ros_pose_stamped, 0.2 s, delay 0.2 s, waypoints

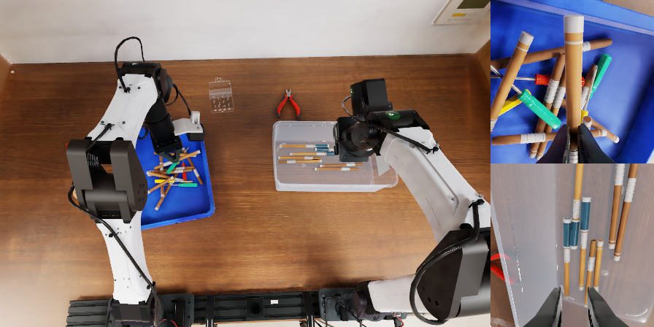R 373 -222 133, 33 2 -95, -95 -1 -33, 18. L 369 205 79, -36 -11 -93, -86 -34 38, 7. Camera 67 30 794, 37 -2 -93, -3 -100 1
right_pose: {position: {x: 0.3731, y: -0.2217, z: 0.1335}, orientation: {x: -0.701, y: 0.694, z: -0.109, w: 0.125}}
right_gripper: {position: 0.0180}
left_pose: {position: {x: 0.3690, y: 0.2046, z: 0.0794}, orientation: {x: 0.809, y: -0.556, z: -0.121, w: 0.149}}
left_gripper: {position: 0.0068}

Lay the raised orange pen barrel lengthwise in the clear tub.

right_pose: {position: {x: 0.3489, y: -0.1644, z: 0.1529}, orientation: {x: -0.745, y: 0.620, z: -0.149, w: 0.198}}
right_gripper: {position: 0.0251}
left_pose: {position: {x: 0.3581, y: 0.1518, z: 0.1169}, orientation: {x: 0.841, y: -0.509, z: -0.080, w: 0.164}}
left_gripper: {position: 0.0000}
